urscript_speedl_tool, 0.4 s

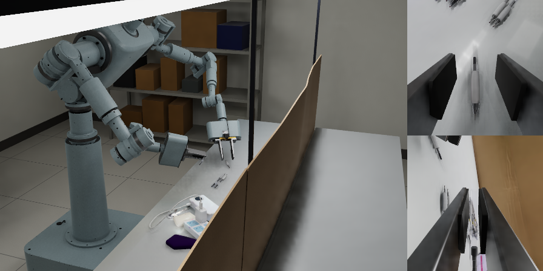R -5 758 1829, 94 26 21, 31 -92 -25, 9. L 110 821 1966, 11 71 -70, -99 0 -16, 42. Camera 867, 0 34 94, 100 0 0

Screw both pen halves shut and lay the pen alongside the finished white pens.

speedl(in_tool([-0.006, -0.013, -0.003, -0.05, -0.03, -0.14]), a=5) # right
rq_move(245) # right
speedl(in_tool([0.000, 0.000, 0.000, 0.00, 0.00, 0.00]), a=5) # left
rq_move(132) # left
